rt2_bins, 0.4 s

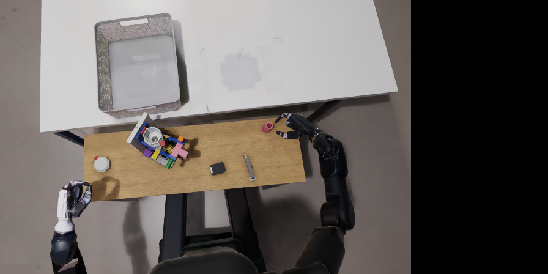R 451 -337 -46, 11 91 -39, 99 -12 0, 34, tips -55 87 161, -59 140 173, -48 91 112, -66 101 104, -85 106 97. L 321 307 184, 41 -91 7, 84 41 35, 0, tips -4 105 160, -6 136 166, 13 109 112, 26 107 111, 47 108 113. Camera 208 -24 1061, 22 -3 -97, -16 -99 -1

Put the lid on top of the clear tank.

0 128 128 128 128 128 128 144 128 128 128 128 128 128 128 128 128 128 128 128 128 128 128 125 133 127 131 128 126 145 128 124 129 128 132 130 128 128 128 128 128 128 128 128 128
